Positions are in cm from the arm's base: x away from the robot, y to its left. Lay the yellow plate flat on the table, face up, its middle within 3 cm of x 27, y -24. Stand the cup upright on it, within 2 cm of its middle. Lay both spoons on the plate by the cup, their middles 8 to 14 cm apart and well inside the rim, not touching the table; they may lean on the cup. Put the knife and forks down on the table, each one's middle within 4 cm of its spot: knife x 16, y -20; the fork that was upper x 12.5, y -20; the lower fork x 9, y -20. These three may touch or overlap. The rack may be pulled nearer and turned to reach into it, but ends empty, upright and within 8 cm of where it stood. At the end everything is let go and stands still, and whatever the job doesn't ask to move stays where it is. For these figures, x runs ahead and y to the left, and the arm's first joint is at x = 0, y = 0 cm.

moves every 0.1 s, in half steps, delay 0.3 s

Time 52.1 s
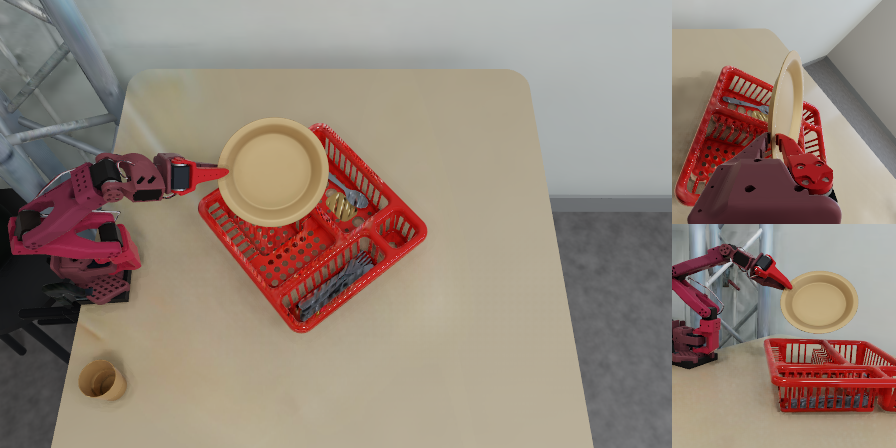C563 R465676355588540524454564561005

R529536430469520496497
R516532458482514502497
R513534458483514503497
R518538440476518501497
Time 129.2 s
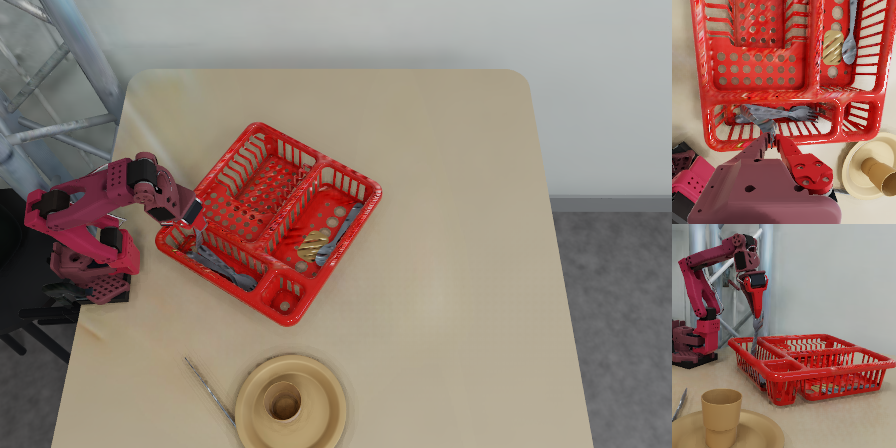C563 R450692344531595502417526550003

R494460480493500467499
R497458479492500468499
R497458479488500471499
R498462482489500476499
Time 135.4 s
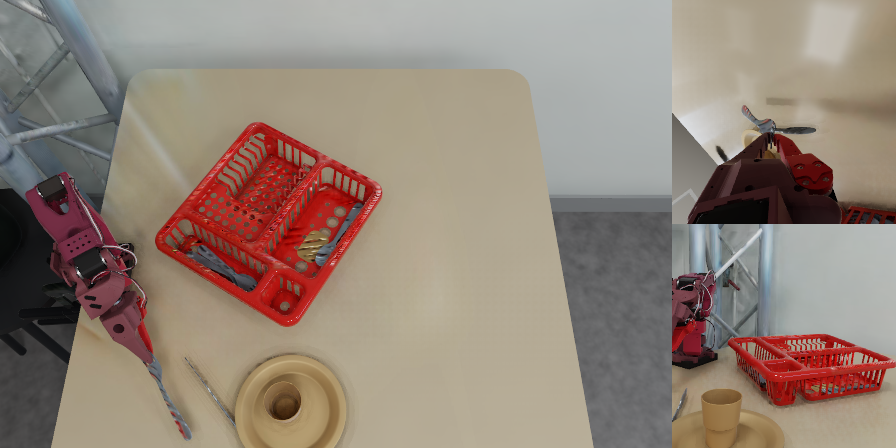C563 R432713302536573442514434426002

R496540509507498504499
R496530509508498505499
R494532513510498507499
R495528511508498505499
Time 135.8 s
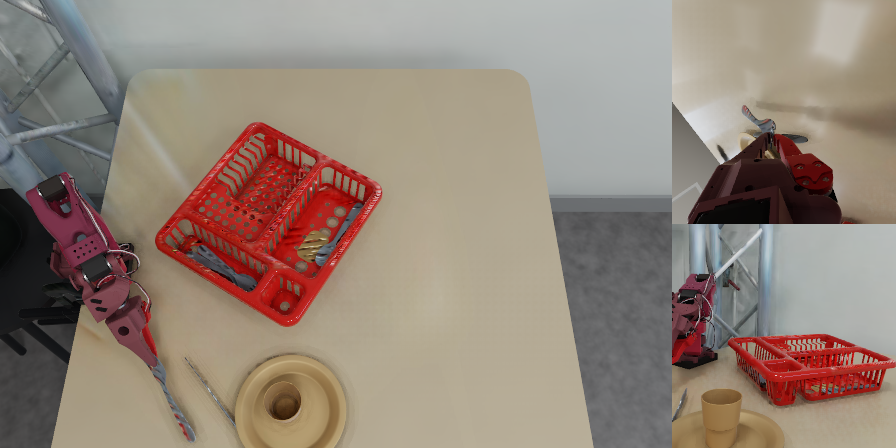C563 R433716301538569439512430429002

R494530513510498507499
R495528511508498505499
R494530513508498505499
R494530513508498505499
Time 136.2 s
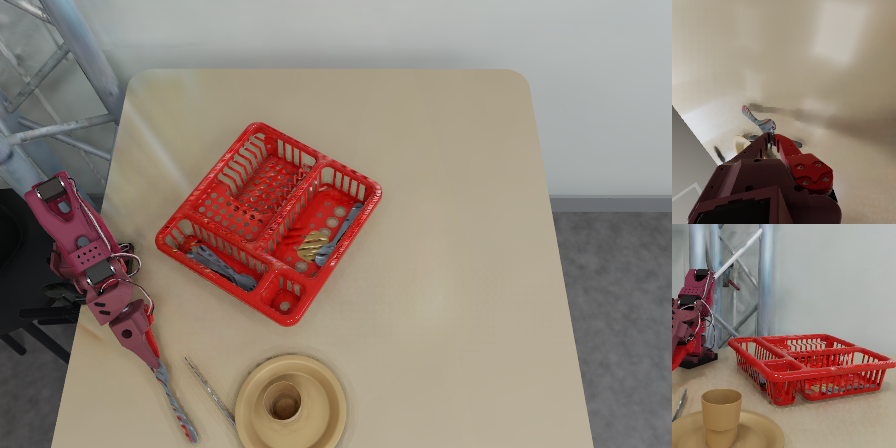C563 R433720301538570439513431429002

R495524516510498507499
R493520517512498508514
R493518514510498507513
R493518514510500507510
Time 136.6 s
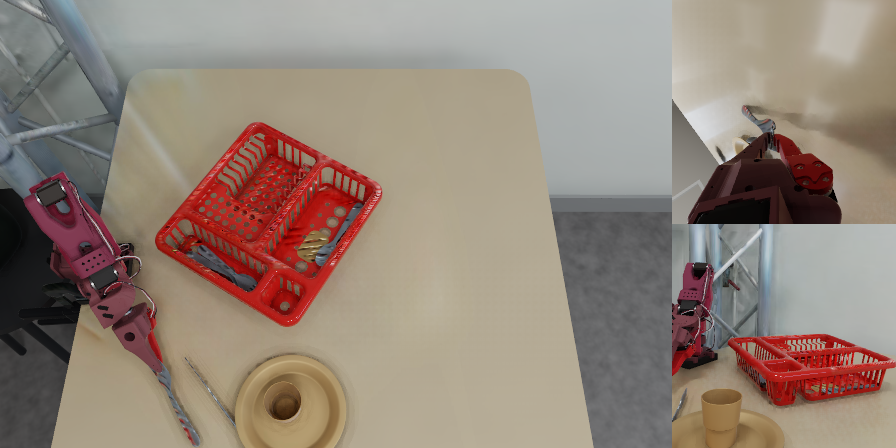C563 R433722301539568438512430430003

R494516513508498505500
R494514513508498505500
R497508508505500503500
R499504504
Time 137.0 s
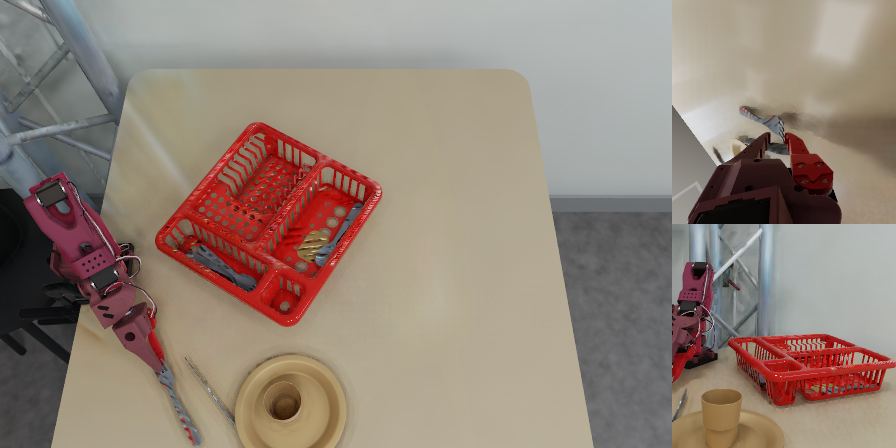C563 R432723302537571440513432428014

R499504502
hold
hold
hold
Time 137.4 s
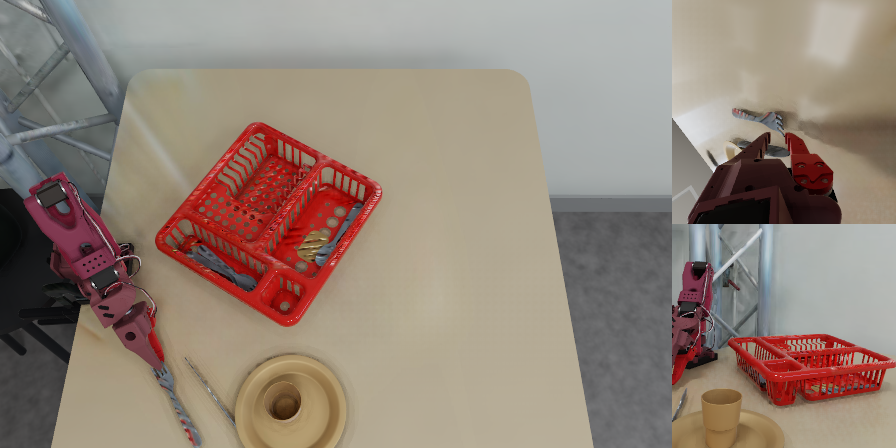C563 R432724303536573442514434426014

hold
R505480503502500497500
R508460505505500496500
R538472494509500489486
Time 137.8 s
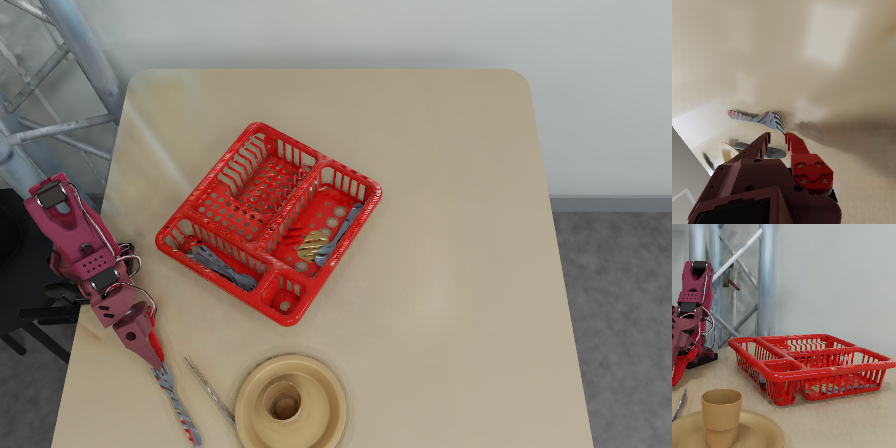C563 R432724303536573442514434426014

R554500490521504490487
R542528499530508498494
R533530493524514497500
R531518504514504497500
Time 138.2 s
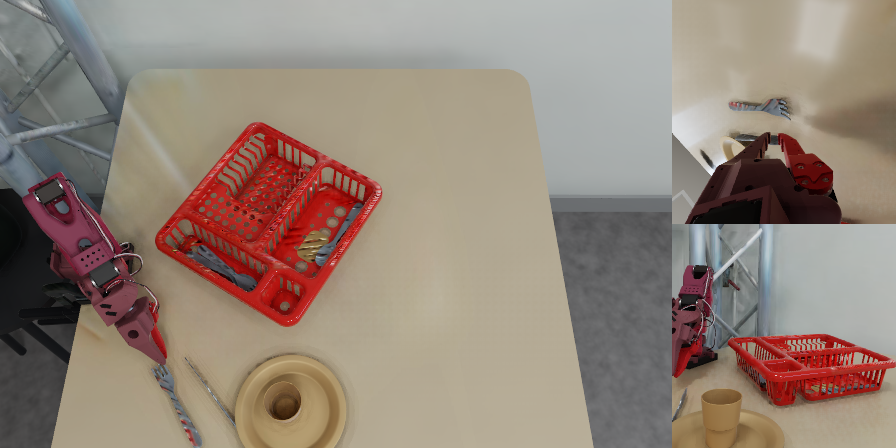C563 R437723304536580452514445418000

R532506514508494496500
R531498518506492494500
R529498521505492496500
R523480515509504494500
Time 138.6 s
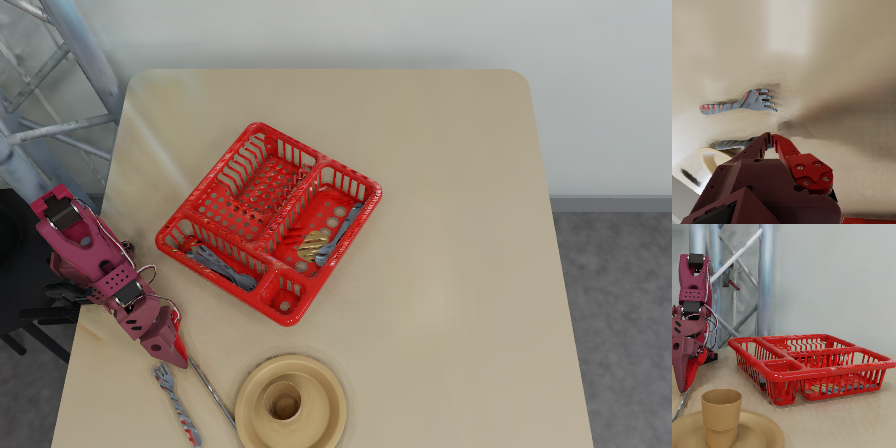C563 R443727305536585461510455411000

R518460512513514492500
R521444509513522487500
R522436507513528484500
R519446508514528485500
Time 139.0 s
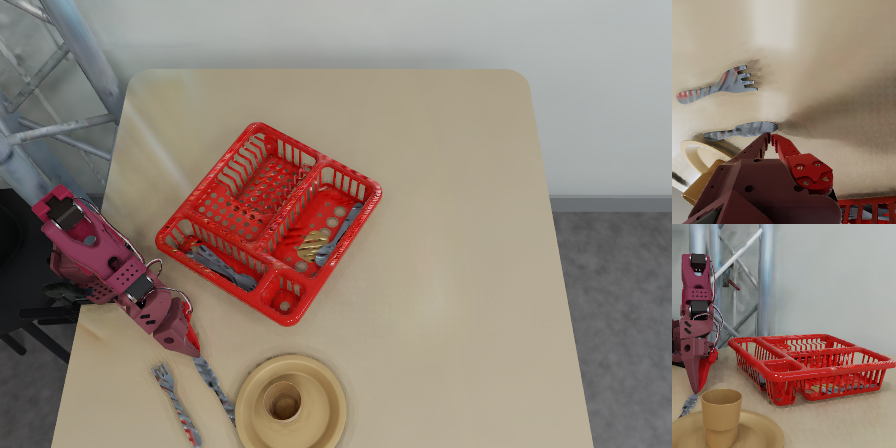C563 R446724310536588470504466406000

R517454507514528485500
R516460508515530488500
R516464508515530488500
R515470510514530490500
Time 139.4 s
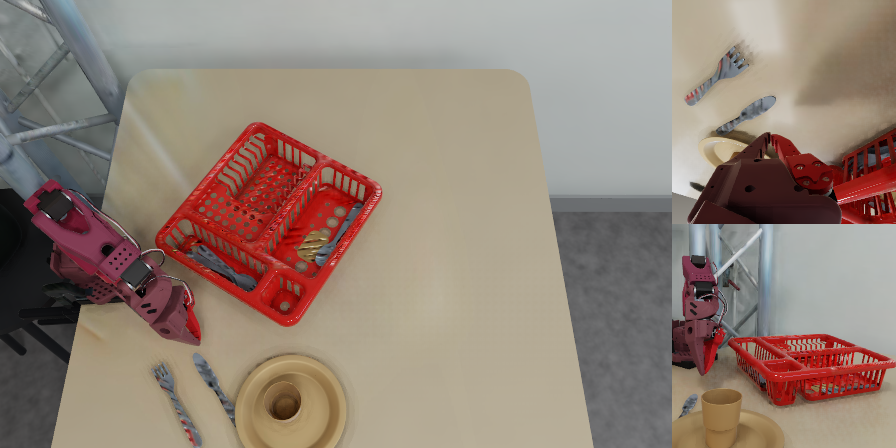C563 R448716312534591474481480404000

R512474510515530491500
R512474510514530493500
R512474510516532494500
R513476509516532494500
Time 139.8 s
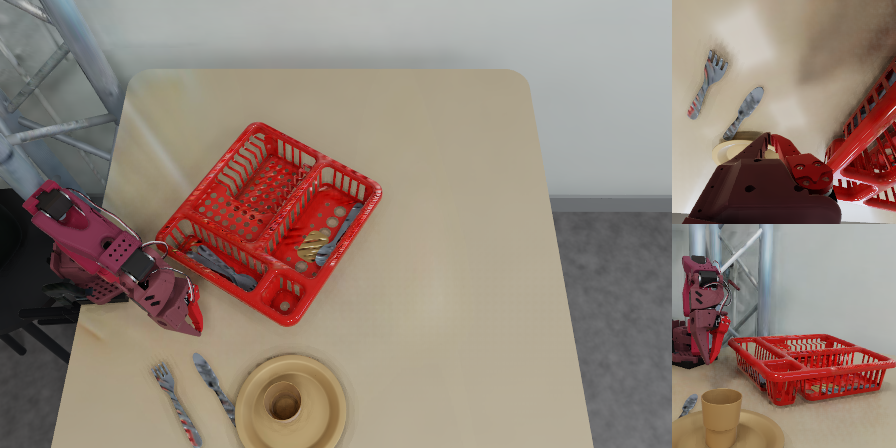C563 R450712314533592478460492409000

R512478510515532495500
R511482512517532497500
R511482512516532498500
R511486512517532499500
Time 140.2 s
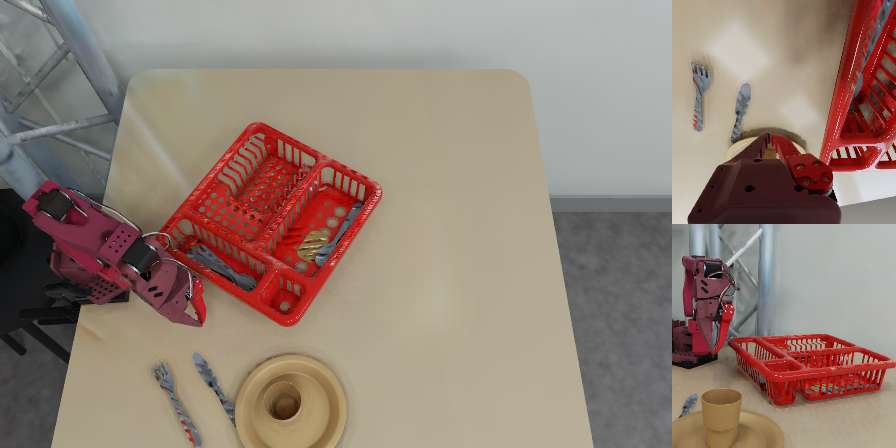C563 R453706317532593481436506423000

R511486512514532500500
R512488515516532501500
R513490513514532500500
R513492513513532502500
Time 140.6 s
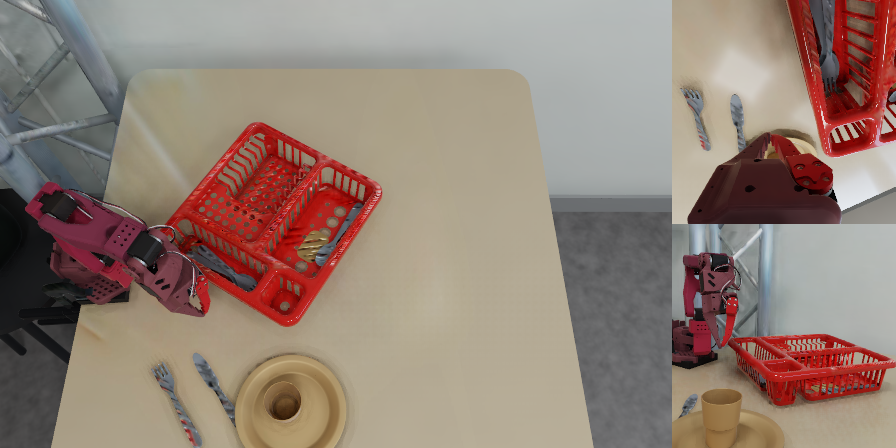C563 R455704319528595485419515443000

R515494514515532503500
R516494515514532504500
R513496516514534504500
R513498516511534505500
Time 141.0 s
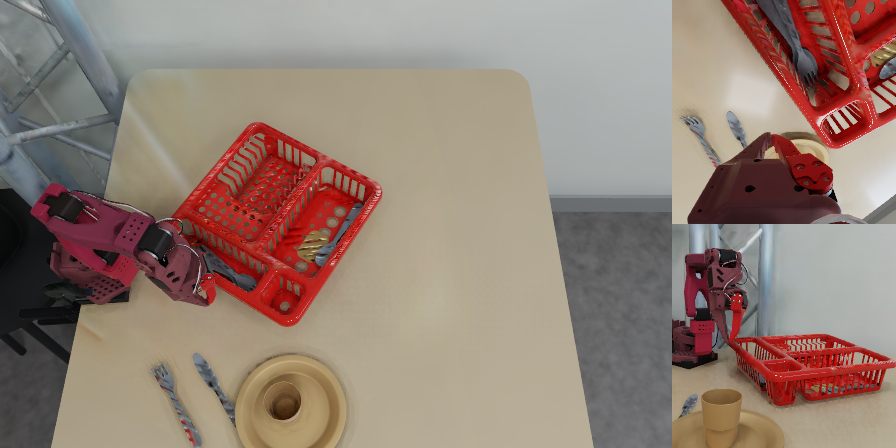C563 R457703321524596489409519464000

R513500516511532505500
R516502515510532507500
R516504515510534507500
R516504515509534508500
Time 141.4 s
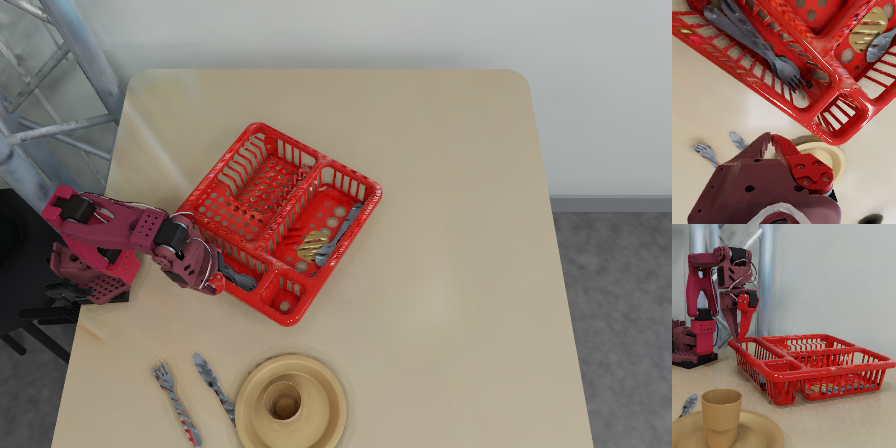C563 R460703324519598493402518490000

R515504517507534507500
R515504517507534507500
R513504516506532509500
R511502509504520505500
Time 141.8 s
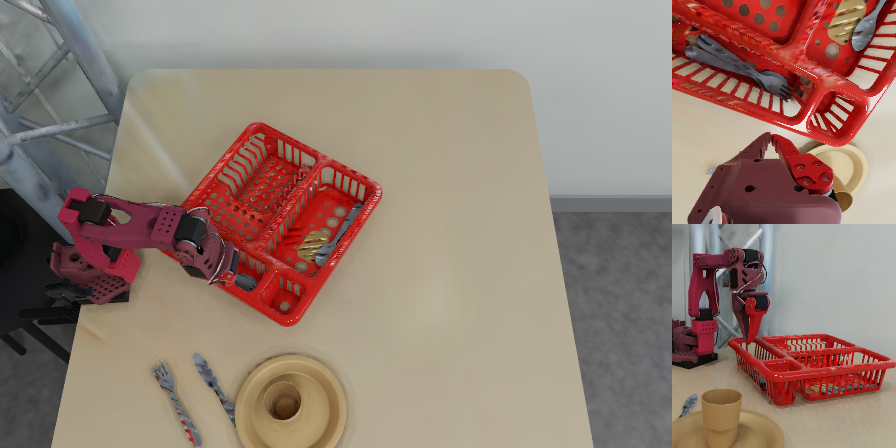C563 R463704327512599496402513518000

R509500508502516504500
R510502511502522504500
R511504512502522504500
R506502509501512503500
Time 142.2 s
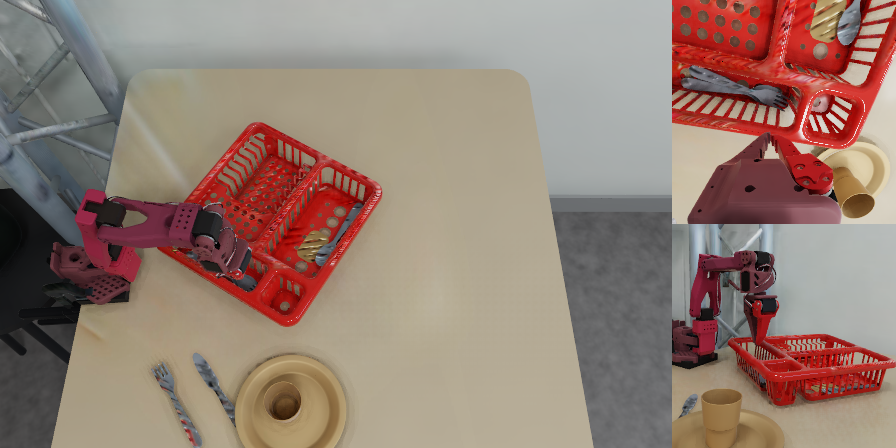C563 R465705329507600498407507536000

R506500509500512500500
R508500510501522498500
R506502506500512500500
R502500504
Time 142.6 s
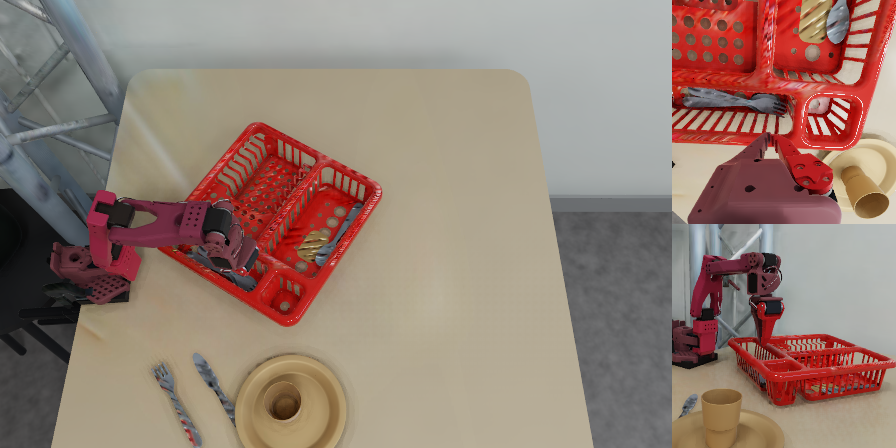C563 R467705331505600498414506550000

hold
hold
hold
hold
